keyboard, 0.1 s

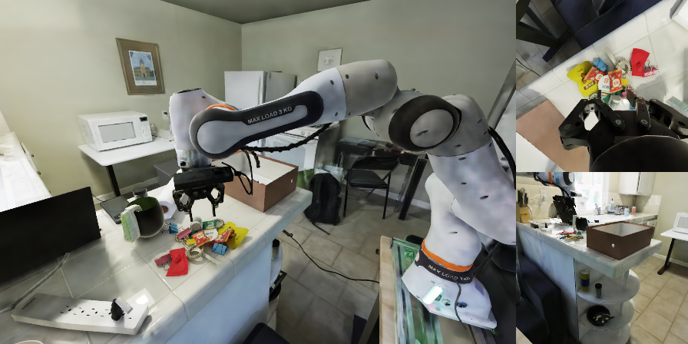R -156 373 494, 1 100 0, -92 1 -38, 61. Camera 471, 1 42 91, 100 -2 0

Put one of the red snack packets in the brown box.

> x1
